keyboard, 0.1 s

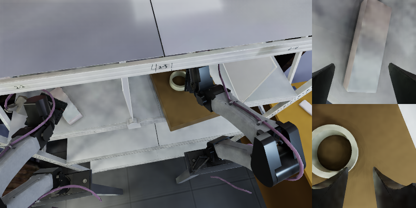R 165 691 449, 3 60 80, 100 0 -4, 40. L -434 725 326, -45 60 66, 51 -43 74, 87. Camera 808, 0 90 44, 100 0 0

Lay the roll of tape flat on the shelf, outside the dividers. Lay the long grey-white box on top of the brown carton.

R> x1 L> d6 f2 w3 k1 e2 j3
